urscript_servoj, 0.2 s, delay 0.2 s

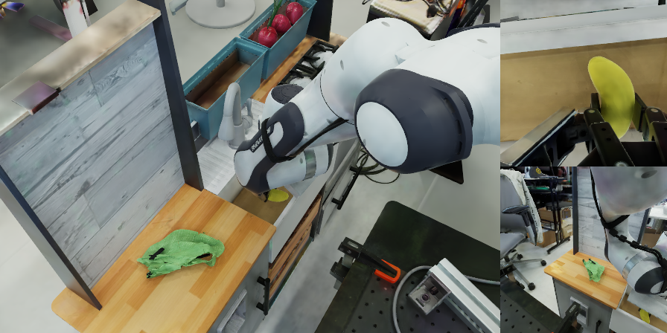R joints -21 75 -2 -82 13 162 -32, 610 -257 79, 10 0 -99, 3 100 0, 30. Camera 272 285 976, 37 -51 -78, -81 -59 0
servoj([-0.3635, 1.3081, -0.0360, -1.4256, 0.2312, 2.8300, -0.5500])
rq_move(165)

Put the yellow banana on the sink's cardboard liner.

servoj([-0.3630, 1.4149, -0.0432, -1.2873, 0.2249, 2.8068, -0.5433])
rq_move(255)
